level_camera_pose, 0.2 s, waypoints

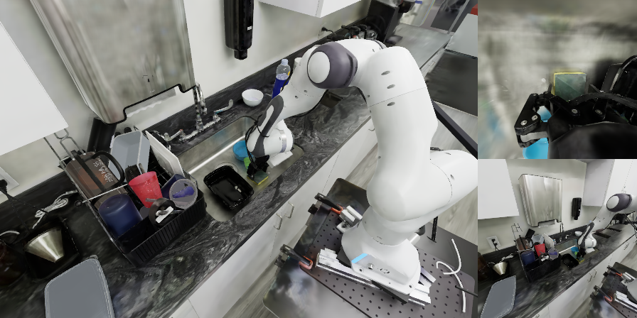R 92 909 744, -12 99 -12, -71 -17 -68, 87. Camera 782, 0 73 68, 100 0 0
R523727436488599488429483432087

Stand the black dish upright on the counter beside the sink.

R523722436489599488428483432084
